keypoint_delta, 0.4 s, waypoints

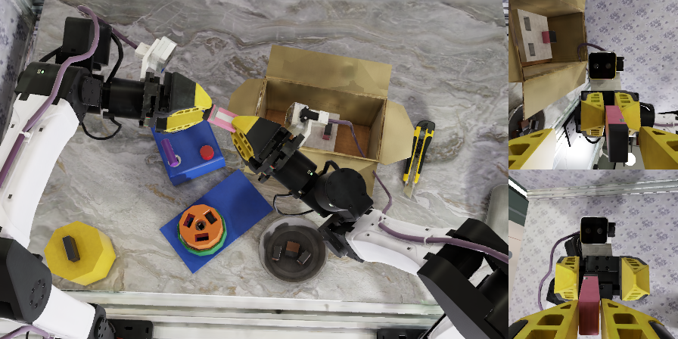R -40 655 314, -77 -29 57, -28 95 11, 13. L -99 649 339, 95 32 0, 31 -94 -11, 54. Camera 935, -2 94 35, 100 2 0

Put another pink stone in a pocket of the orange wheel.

R500499500496513502503488499 L510491494501495498499504503
